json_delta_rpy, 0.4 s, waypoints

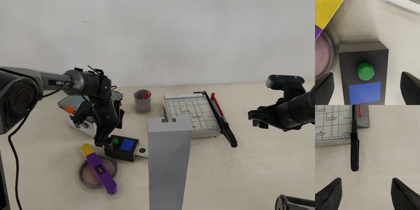R 229 -313 165, 59 6 -80, -5 -99 -11, 55. L 339 113 40, 15 -10 -98, 93 -33 17, 75. Camera -227 20 603, 78 -7 -62, -9 -100 0

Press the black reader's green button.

{"right": {"position": {"x": -14.3, "y": -9.8, "z": -6.2}, "rotation": {"roll": -5.8, "pitch": 1.5, "yaw": 3.4}}, "left": {"position": {"x": 5.9, "y": 0.8, "z": 11.2}, "rotation": {"roll": -0.6, "pitch": -1.7, "yaw": 0.0}}}
